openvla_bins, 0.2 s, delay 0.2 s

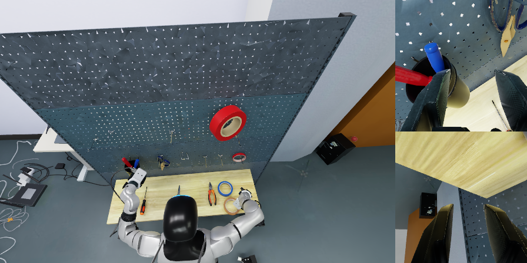R 307 384 1092, 33 14 93, -72 -60 35, 30. L -313 229 969, 7 -36 93, 82 55 15, 44. Camera 1198, -1 -63 -77

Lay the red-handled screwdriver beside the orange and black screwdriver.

128 128 128 128 128 128 95 115 125 128 137 142 104 139
